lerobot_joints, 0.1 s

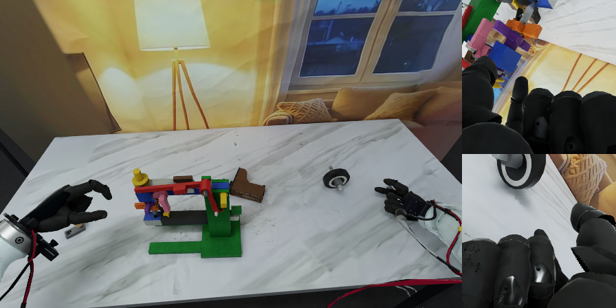R joints -61 -47 62 -31 71 18 20, 556 -492 67, 93 31 18, -21 7 97, 38, tips 8 -120 206, 23 -156 204, -1 -111 118, 8 -116 107, 22 -114 97. L joints -133 7 177 -93 0 -33 40, 419 282 220, 5 -96 -27, 100 3 6, 30, tips -15 137 198, -4 164 191, -10 125 107, -2 127 93, 8 125 80. Camera 77 -4 704, 72 -1 -70, -4 -100 -2
{"right_j1.pos": -61.2, "right_j2.pos": -46.7, "right_j3.pos": 61.5, "right_j4.pos": -31.4, "right_j5.pos": 70.9, "right_j6.pos": 18.1, "right_j7.pos": 19.8, "right_grip.pos": 42, "right_thumb_x.pos": 8.3, "right_thumb_y.pos": -120.1, "right_thumb_z.pos": 206.2, "right_index_x.pos": 22.8, "right_index_y.pos": -156.4, "right_index_z.pos": 203.8, "right_middle_x.pos": -0.9, "right_middle_y.pos": -111.5, "right_middle_z.pos": 118.3, "right_ring_x.pos": 7.6, "right_ring_y.pos": -115.8, "right_ring_z.pos": 107.2, "right_little_x.pos": 22.1, "right_little_y.pos": -113.6, "right_little_z.pos": 96.5, "left_j1.pos": -132.6, "left_j2.pos": 6.9, "left_j3.pos": 177.4, "left_j4.pos": -93.2, "left_j5.pos": -0.2, "left_j6.pos": -32.9, "left_j7.pos": 39.9, "left_grip.pos": 33, "left_thumb_x.pos": -15.1, "left_thumb_y.pos": 136.7, "left_thumb_z.pos": 198.3, "left_index_x.pos": -4.5, "left_index_y.pos": 164.1, "left_index_z.pos": 191.1, "left_middle_x.pos": -10.5, "left_middle_y.pos": 125.1, "left_middle_z.pos": 107.2, "left_ring_x.pos": -1.6, "left_ring_y.pos": 126.9, "left_ring_z.pos": 92.6, "left_little_x.pos": 8.3, "left_little_y.pos": 124.8, "left_little_z.pos": 80.4}

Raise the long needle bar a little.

{"right_j1.pos": -61.7, "right_j2.pos": -44.4, "right_j3.pos": 58.2, "right_j4.pos": -37.3, "right_j5.pos": 66.5, "right_j6.pos": 17.5, "right_j7.pos": 14.7, "right_grip.pos": 44, "right_thumb_x.pos": 8.5, "right_thumb_y.pos": -120.3, "right_thumb_z.pos": 206.1, "right_index_x.pos": 22.9, "right_index_y.pos": -156.1, "right_index_z.pos": 203.6, "right_middle_x.pos": -0.9, "right_middle_y.pos": -111.5, "right_middle_z.pos": 118.3, "right_ring_x.pos": 7.7, "right_ring_y.pos": -115.8, "right_ring_z.pos": 107.2, "right_little_x.pos": 22.1, "right_little_y.pos": -113.6, "right_little_z.pos": 96.5, "left_j1.pos": -132.6, "left_j2.pos": 6.9, "left_j3.pos": 177.4, "left_j4.pos": -93.2, "left_j5.pos": -0.2, "left_j6.pos": -32.9, "left_j7.pos": 39.9, "left_grip.pos": 35, "left_thumb_x.pos": -14.6, "left_thumb_y.pos": 136.7, "left_thumb_z.pos": 198.3, "left_index_x.pos": -4.3, "left_index_y.pos": 163.7, "left_index_z.pos": 190.9, "left_middle_x.pos": -10.5, "left_middle_y.pos": 125.1, "left_middle_z.pos": 107.2, "left_ring_x.pos": -1.7, "left_ring_y.pos": 126.9, "left_ring_z.pos": 92.6, "left_little_x.pos": 8.3, "left_little_y.pos": 124.8, "left_little_z.pos": 80.3}
